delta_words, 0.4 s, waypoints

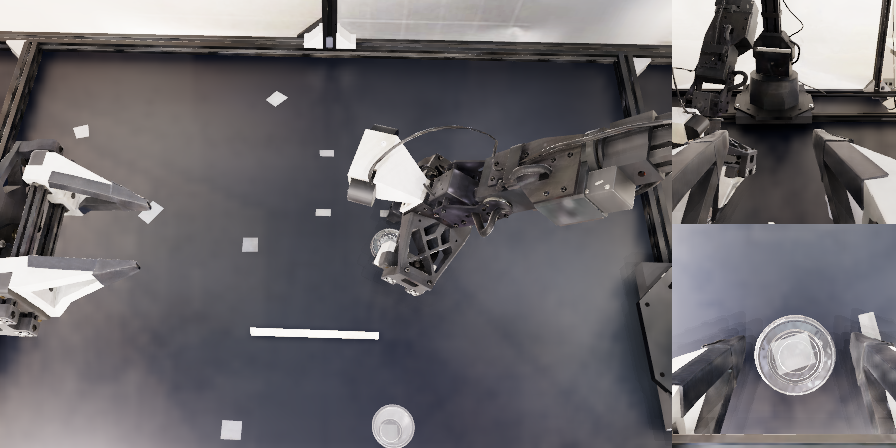R 62 678 314, -42 89 14, 32 0 95, 57. L -160 433 204, 100 -8 -3, -3 0 -100, 47. Camera 697, 0 90 44, 100 0 0

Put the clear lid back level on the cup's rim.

R right 5 down 4 near 3 tipright 1 open 1 L right 0 tipaway 0 open 1
